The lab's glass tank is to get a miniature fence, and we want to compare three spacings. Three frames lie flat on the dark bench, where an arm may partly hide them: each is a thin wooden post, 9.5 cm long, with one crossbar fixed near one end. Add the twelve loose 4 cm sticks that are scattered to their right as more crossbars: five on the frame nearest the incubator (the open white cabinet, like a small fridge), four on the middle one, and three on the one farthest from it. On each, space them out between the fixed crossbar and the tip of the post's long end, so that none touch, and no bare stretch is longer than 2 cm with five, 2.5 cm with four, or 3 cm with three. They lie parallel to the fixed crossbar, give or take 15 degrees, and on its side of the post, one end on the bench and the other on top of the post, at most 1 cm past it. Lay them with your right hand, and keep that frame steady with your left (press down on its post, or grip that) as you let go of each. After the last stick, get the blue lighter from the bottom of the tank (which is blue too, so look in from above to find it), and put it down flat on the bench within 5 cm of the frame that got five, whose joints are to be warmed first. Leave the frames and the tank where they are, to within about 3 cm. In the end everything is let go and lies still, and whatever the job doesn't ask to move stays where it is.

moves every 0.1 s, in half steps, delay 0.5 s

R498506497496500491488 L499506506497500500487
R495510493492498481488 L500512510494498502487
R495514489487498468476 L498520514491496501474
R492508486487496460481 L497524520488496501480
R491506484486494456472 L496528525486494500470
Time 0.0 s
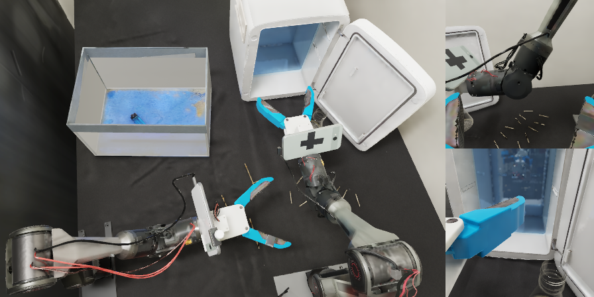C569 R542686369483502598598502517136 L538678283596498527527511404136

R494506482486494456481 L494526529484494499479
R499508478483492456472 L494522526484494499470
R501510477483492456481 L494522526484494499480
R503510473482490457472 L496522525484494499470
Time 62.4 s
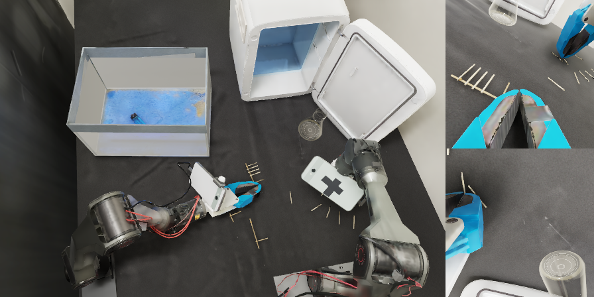C569 R582737312502600501428501569001 L530735310583538541555461426000

R405480511500526507500
R405482511499526508500
R405482511499526508500
R404482509497526510500
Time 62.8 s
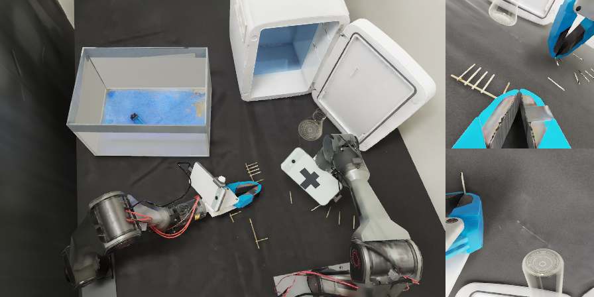C569 R566735316500600503438498579001 L530735310583538541555461426000

R407484507497526510500
R416484506497522510500
R432484501499518508500
R444484501499514506500
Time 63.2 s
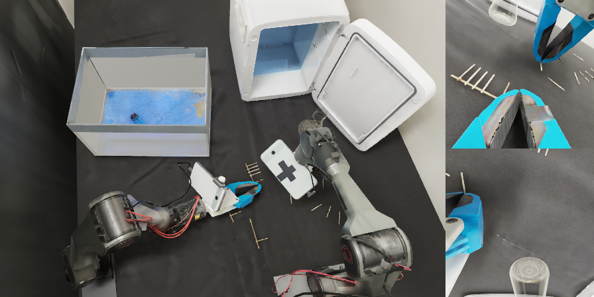C569 R554735318498600503447496585001 L530735310583538541555461426000

R451484500499512506500
R456482504499512506500
R461480503499510506500
R467480502499508506500
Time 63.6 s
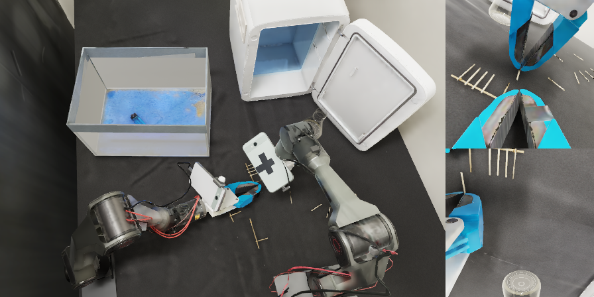C569 R541736320495600503458496591001 L530735310583538541555461426000

R476484497498504504500
R484490494
R487488495
R488488496497502502500
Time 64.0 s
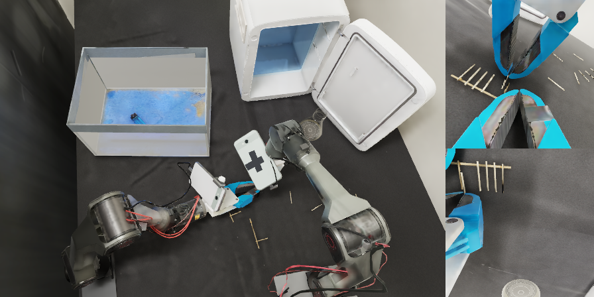C569 R535737321494600502463496593001 L530735310583538541555461426000

R489490498
R489490498
R488488496
R488488496
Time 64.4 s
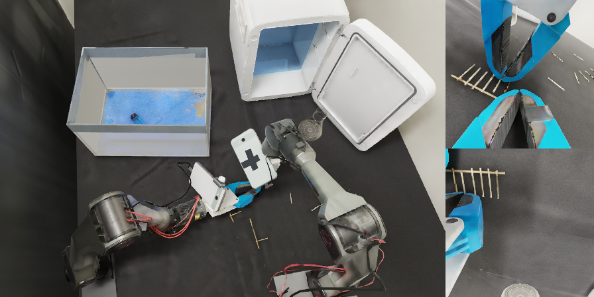C569 R534738321494600501464497593001 L530735310583538541555461426000

R488488496
R489488495
R489488495
R490488497
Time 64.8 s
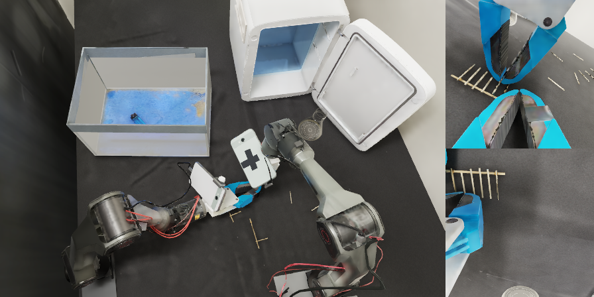C569 R534739321494600501464497593001 L530735310583538541555461426000

R490488497
R493490497
R500492497
R503494498
R503496500
R503496500
R502496503
R502496503
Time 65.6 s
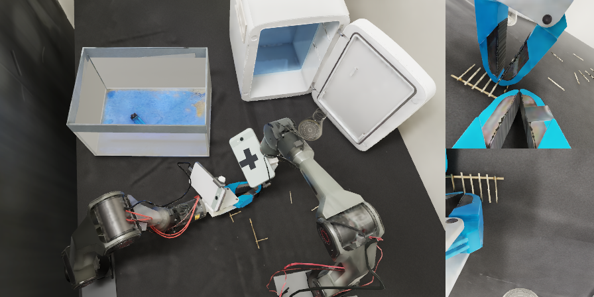C569 R533738321493600500465497594001 L530735310583538541555461426000

hold
hold
hold
hold
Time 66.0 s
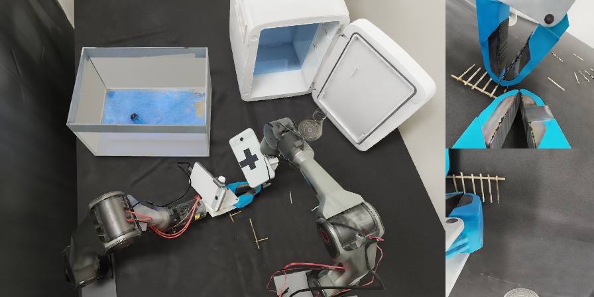C569 R533738321493600500465498594001 L530735310583538541555461426000

R500500500500500500514
R500500500500500500508
hold
hold
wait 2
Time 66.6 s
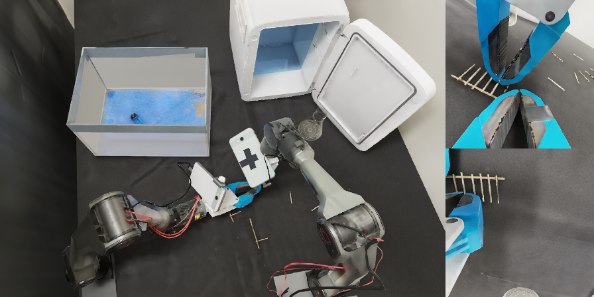C569 R533738321493600500465497594007 L530735310583538541555461426000

hold
R500496500
R500490503503500500500
R510484507506504501500
